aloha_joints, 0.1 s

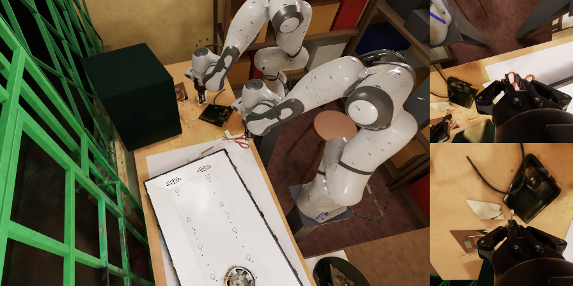R joints 82 13 -84 -158 28 159 -28, 389 -374 69, 3 -5 -100, 1 100 -5, 9. L joints -22 -7 -37 -152 -10 146 -40, 219 -50 126, -3 0 -100, 20 98 -1, 26. Camera 522 613 1147, -11 -54 -84, -98 21 0
[-0.377, -0.122, -0.652, -2.653, -0.167, 2.540, -0.698, 0.30, 1.432, 0.220, -1.470, -2.757, 0.488, 2.776, -0.497, 0.10]

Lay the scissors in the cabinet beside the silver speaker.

[-0.373, -0.374, -0.546, -2.750, -0.281, 2.409, -0.548, 0.00, 1.773, 0.268, -1.716, -2.848, 0.699, 2.717, -0.179, 0.00]
